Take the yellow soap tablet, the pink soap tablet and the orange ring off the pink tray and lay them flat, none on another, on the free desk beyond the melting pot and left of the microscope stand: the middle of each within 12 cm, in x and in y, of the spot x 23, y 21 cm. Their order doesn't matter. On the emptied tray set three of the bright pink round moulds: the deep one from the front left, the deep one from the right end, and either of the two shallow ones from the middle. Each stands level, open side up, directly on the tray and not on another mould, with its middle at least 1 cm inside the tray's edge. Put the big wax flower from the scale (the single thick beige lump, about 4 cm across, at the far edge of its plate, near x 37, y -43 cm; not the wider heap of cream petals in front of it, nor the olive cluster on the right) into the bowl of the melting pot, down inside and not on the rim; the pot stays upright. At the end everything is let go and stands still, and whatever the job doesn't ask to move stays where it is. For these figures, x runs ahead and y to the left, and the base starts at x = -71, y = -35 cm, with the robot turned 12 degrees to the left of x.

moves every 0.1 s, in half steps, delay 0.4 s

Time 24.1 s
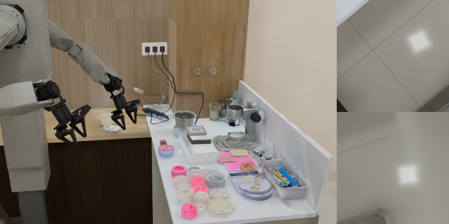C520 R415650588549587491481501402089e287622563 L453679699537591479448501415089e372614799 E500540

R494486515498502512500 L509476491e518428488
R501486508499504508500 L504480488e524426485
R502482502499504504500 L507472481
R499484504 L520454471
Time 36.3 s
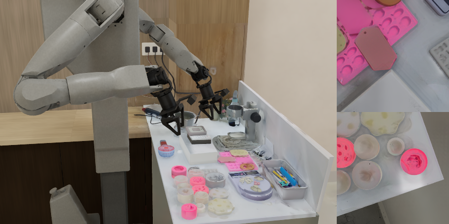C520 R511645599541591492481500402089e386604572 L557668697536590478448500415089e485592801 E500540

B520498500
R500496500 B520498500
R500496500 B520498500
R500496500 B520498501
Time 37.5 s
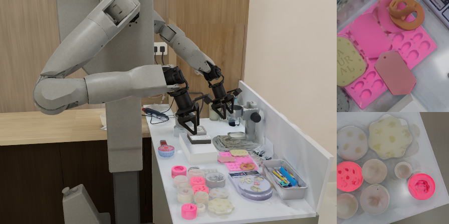C520 R526645600541591492481500402089e400604573 L571668699537590478448500415089e499592802 E500540

R500496500 B505499500
R500496500
R500496500
R500496500
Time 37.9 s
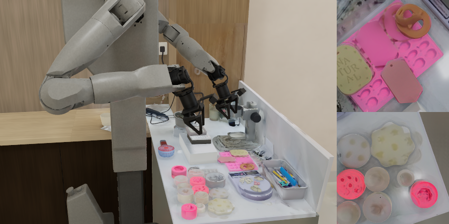C520 R530645601541591492481500402089e404604574 L575668699537590478448500415089e503592803 E500540

L510522487502508502500
R500496500 L520548475503516505500
L520540477506512503500
R500496500 L521534471505518505500
R500496500 L524542467505526507500
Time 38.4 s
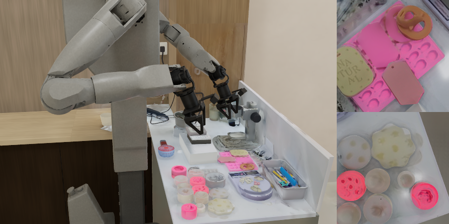C520 R531645601541591492481500402089e405604574 L576669699536591477447499415089e504593801 E500540

R500496500 L534534479508520503500
R500496500 L531534473508522503500e535502449
L526544464507530507500e536502439
L523538473508522503500
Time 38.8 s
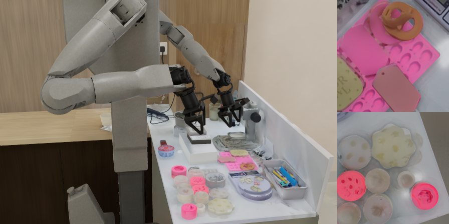C520 R531645601541591492481500402089e405604574 L579680694528593476436499423089e510594795 E500540

L521536471508520503500
L528542466507526505500
R500496500 L536534476508522501500e524508437
L532528467506520499500e510520437
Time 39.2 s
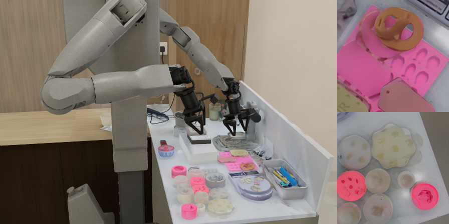C520 R531645601541591492481500402089e405604574 L584689690520595477424500435089e517593784 E500540

R500496500 L515542468504516503500
R500496500 L501560482507516505500
L499536480504512503500e493526456
L509518483502506498500e481532469
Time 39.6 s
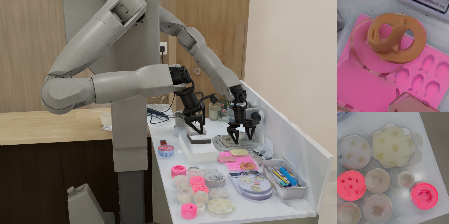C520 R531645601541591492481500402089e405604574 L590697684515596478415501448089e523594772 E500540

R500496500 L500522486
L490534498501502504500
L490528496
L501514492e479526482
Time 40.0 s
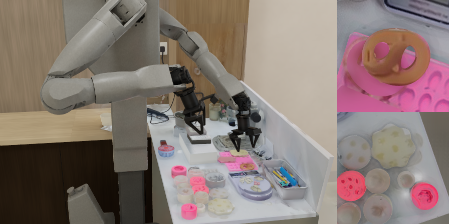C520 R531645601541591492481500402089e405604574 L592703681513597479411502454089e523598765 E500540

L501510492e474530484
L491520492
R500496500 L482526497
L491516494
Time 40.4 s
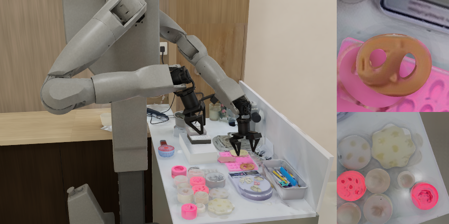C520 R531645601541591492481500402089e405604574 L592708681511597480410501456089e521602761 E500540

R500496500 L499502494
R500496500 L501498496e493506495
R500496500 Le492506497
R500496500
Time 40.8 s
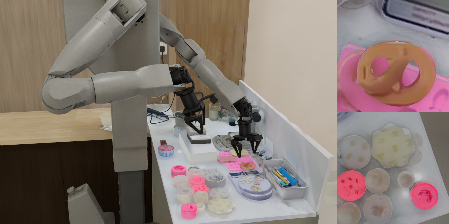C520 R531645601541591492481500402089e405604574 L591712680510597480411500454089e518605758 E500540

R500496500 L494500501
R500496500 L494500501
hold
R500496500
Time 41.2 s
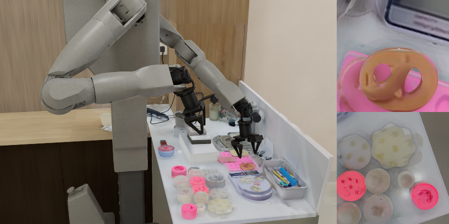C520 R531645601541591492481500402089e405604574 L592711680511597479411501455089e518606758 E500540

R500496500
R500496500
R500496500
R500496500
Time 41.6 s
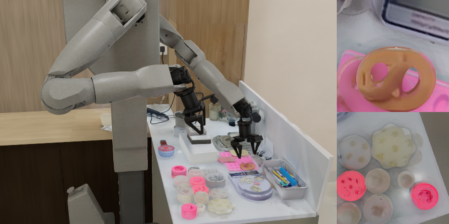C520 R531645601541591492481500402089e405604574 L591712680511597480411500455089e517606757 E500540

R500496500
R500496500
hold
R500496500
R500496500
R500496500
R500496500
R500496500
R500496500
R500496500
R500496500
R500496500
R500496500
R500496500 L498518498
R500496500 L497536495
R500496500 L495540491
R500496500 L490524486
R500496500 L495514483e484516473
R500496500 L504514488e484516471
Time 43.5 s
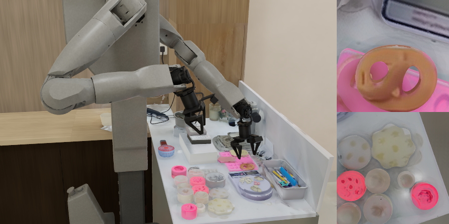C520 R531645601541591492481500402089e405604574 L592715682511597480411501454089e517607756 E500540

R500496500 L502518490
R500496500 L494518489
L498512488
R500496500 L502508488
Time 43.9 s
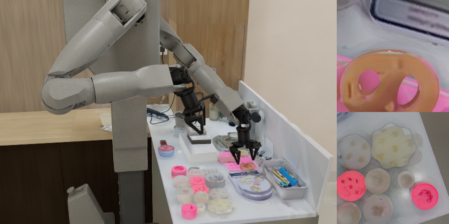C520 R531645601541591492481500402089e405604574 L592720680511597480411501454089e515610750 E500540

R500496500 L504508490
R500496500 L501508492e489508478
R500496500 L501502492500502498495e490506484
L493502491498502500495
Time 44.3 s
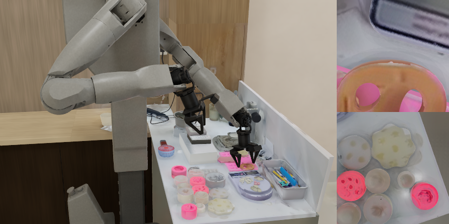C520 R531645601541591492481500402089e405604574 L591724679510597480411500454089e513612746 E500540

R500496500 L497498493500502500490
R500496500 L503494494500500500490
R500496500 L503494496500500500490
R500496500 L503494496498500498490
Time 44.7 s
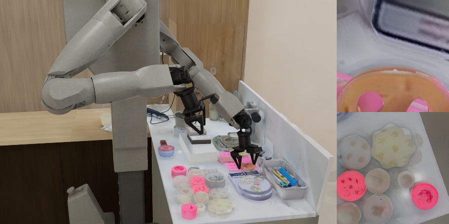C520 R531645601541591492481500402089e405604574 L591725679511598481411501455084e513613744 E500540

R500496500 L503494496500500498490
R500496500 L502496498500500500490
R500496500 L500496500500500500495
R500496500 L500496500500500500495
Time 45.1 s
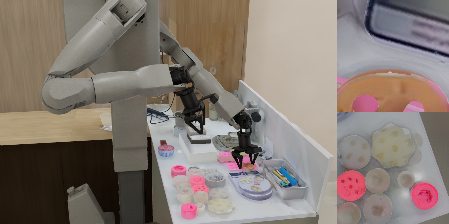C520 R531645601541591492481500402089e405604574 L591725678511597480411501455070e513613744 E500540

L500496500500500500495
R500496500 L500496500500500500505
R500496500
R500496500
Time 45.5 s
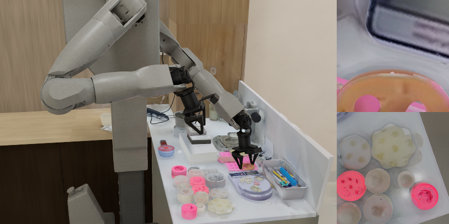C520 R531645601541591492481500402089e405604574 L591725678511597480411501455069e513613745 E500540

R500496500 L500496500
hold
R500496500
R500496500
R500496500
R500496500
R500496500
R500496500
R500496500
R500496500
R500496500
R500496500
R500496500
hold
R500496500
R500496500
R500496500
hold
R500496500
R500496500
R500496500
R500496500 L500466502
R500496500 L498434502
R500496500 L481418519500496500500
L477412541500492498500
R500496500 L451418565500490500500
L432426582500490500500
R500496500 L428446582502490500500e456482623
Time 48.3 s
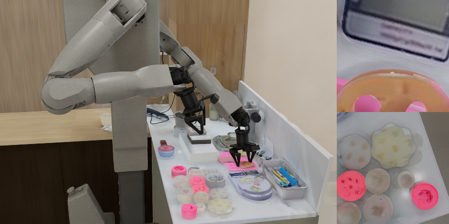C520 R531645601541591492481500402089e405604574 L587714677510597480411500455069e511612756 E500540

R500496500 L431456578502490502500e475462616
R500496500 L442458574502492502500e487450603
R500496500 L481462556
R500496500 L496462552501494496500
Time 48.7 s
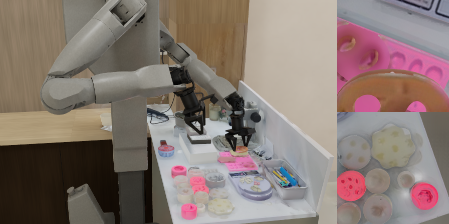C520 R531645601541591492481500402089e405604574 L580702687513597480414501449069e507610773 E500540

R500496500 L481464554501492496500
R500496500 L462466559498492500500
R500496500 L477480557502494500500
R500496500 L478484559502492500500e482466550
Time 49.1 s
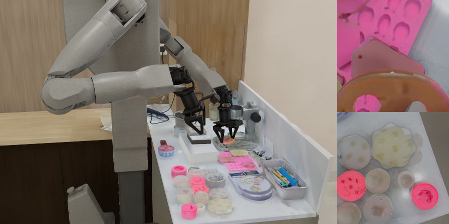C520 R531645601541591492481500402089e405604574 L571698698513598482416501445069e502605790 E500540

R500496500 L474478559502492498500
R500496500 L473468565500492498500
R500496500 L484480560500494498500
L482486562500492500500e476464547
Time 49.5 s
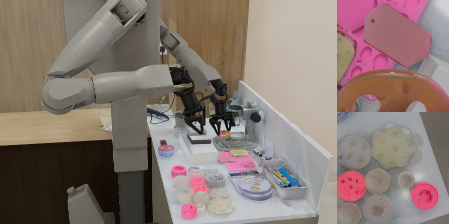C520 R531645601541591492481500402089e405604574 L564694708513598483419500441069e497600800 E500540

R500496500 L478486563500492500500e474462548
R500496500 L475478569500492500500
L490482561502492498500
R500496500 L494486564502490498500
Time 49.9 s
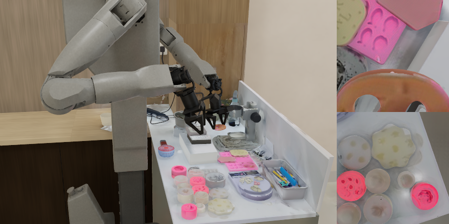C520 R531645601541591492481500402089e405604574 L560690719515597483422501437069e492595809 E500540

R500496500 L488488563500490500500
R500496500 L482488570498490500500
R500496500 L486494563500492500500
R500496500 L490496563502492500500
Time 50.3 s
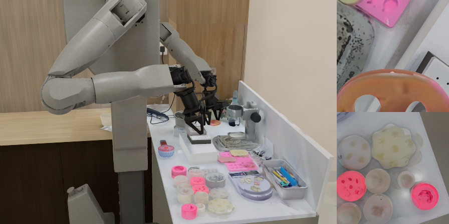C520 R531645601541591492481500402089e405604574 L556688731515598485425501434069e486590817 E500540

R500496500 L491496565500492500500
R500496500 L492494572498492500500
R500496500 L496496564500492500500
L503500567502492498500
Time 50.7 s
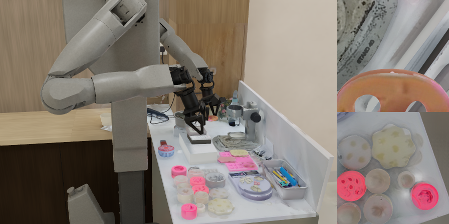C520 R531645601541591492481500402089e405604574 L553687743516598485429501429069e479585824 E500540

R500496500 L505504566500492498500
R500496500 L506504574500490500500
R500496500 L506502564502492500500
R500496500 L514506563502492498500
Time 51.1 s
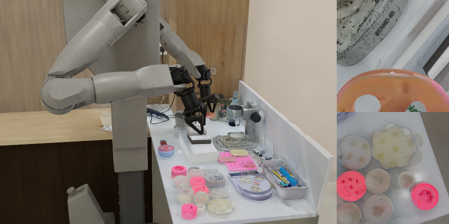C520 R531645601541591493481500402089e405604574 L552687755517597485434499425069e473581828 E500540

R500496500 L522510562500492498500
R500496500 L525514569500492498500
R500496500 L521508558502494498500
R500496500 L528512553502494498500
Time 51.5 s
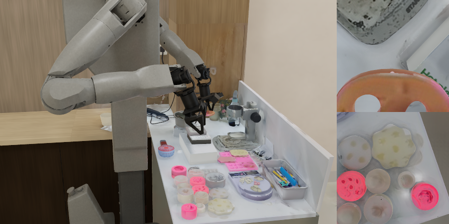C520 R531645601541591493481500402089e405604574 L553689767517597485438499421069e470579831 E500540

R500496500 L534522550500494500500e506514489
R500496500 L544530556502492498500e513520484
R500496500 L528524537502494500500
R500496500 L527532523500496502500
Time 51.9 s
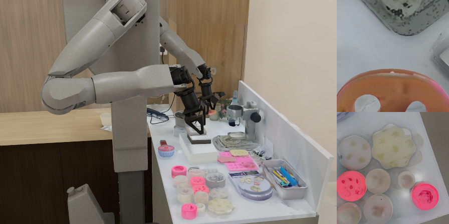C520 R531645601541591493481500402089e405604574 L556692777518597486442500419069e470578831 E500540

L543534521498494500500
R500496500 L558540528500492498500
L542528517
R500496500 L544530505500498500500
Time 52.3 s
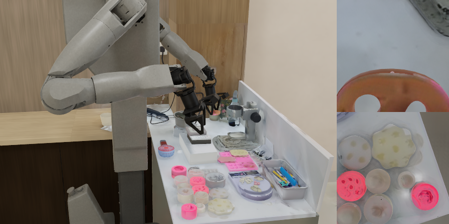C520 R531645601541591493481500402089e405604574 L563697787518598488445500416069e473581828 E500540

R500496500 L553536501498496500500
L564546504500494498500
R500496500 L548530492
R500496500 L543532485500498498500
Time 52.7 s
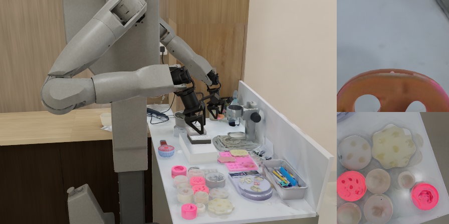C520 R531645601541591493481500402089e405604574 L571705791519598488449499414069e479586823 E500540

R500496500 L541538484
R500496500 L540540492502496500500
L529530483e524532453
R500496500 L519524483e514526462
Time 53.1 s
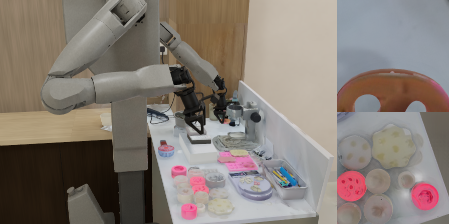C520 R531645601541591493481500402089e405604574 L580712792520597488452499412069e487592815 E500540

R500496500 L502530490
R500496500 L497528495
R500496500 L496522497
R500496500 L499516496
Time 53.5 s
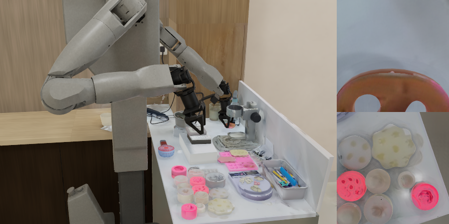C520 R531645601541591493481500402089e405604574 L588719791521597490454501411069e492598807 E500540

R500496500 L501514492
R500496500 L501514492
R500496500 L499516494
R500496500 L499510496500500500517
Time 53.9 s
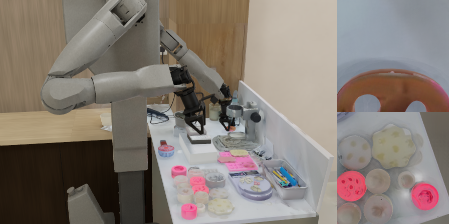C520 R531645601541591493481500402089e405604574 L588723792520597490454501411069e494600803 E500540

R500496500 L499506494500500500517
R500496500 L499502496500500500512
R500496500
R500496500 L499498496
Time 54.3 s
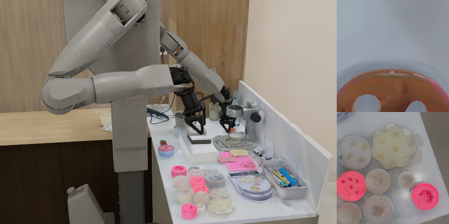C520 R531645601541591493481500402089e405604574 L588726791520597490454501411073e495601801 E500540

R500496500
R500496500
R500496500
R500496500
